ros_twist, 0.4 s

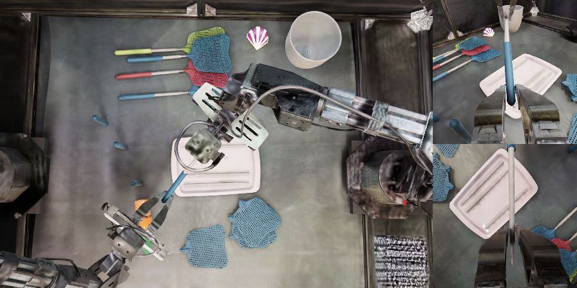R 90 -40 166, -22 18 -96, 64 76 0, 7. L -47 72 119, 74 -61 -27, -64 -77 1, 11. Camera 0 -9 854, 10 -4 -99, 1 -100 4

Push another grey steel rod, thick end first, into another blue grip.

right_twist: {linear: {x: 0.000, y: -0.001, z: 0.000}, angular: {x: -0.01, y: 0.00, z: 0.00}}
right_gripper: {position: 0.000}
left_twist: {linear: {x: -0.004, y: 0.007, z: 0.027}, angular: {x: 0.22, y: 0.26, z: -0.05}}
left_gripper: {position: 0.000}
